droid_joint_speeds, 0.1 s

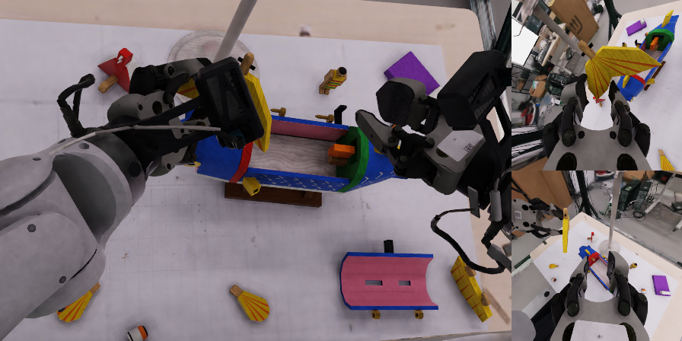R joints 88 34 -115 -135 -47 7 27, 359 -90 331, 66 62 -42, 67 -74 -5, 34. L joints 72 -36 -40 -120 81 1 -16, 391 80 289, 67 -63 -40, -73 -46 -50, 36. Camera 147 199 852, 26 -28 -92, -8 -96 27

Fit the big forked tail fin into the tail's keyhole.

[0.27, 0.35, -0.34, 0.07, -0.38, 0.01, 0.12, 0.72, 0.12, 0.08, -0.09, 0.11, -0.07, 0.17, 0.51, 1.00]
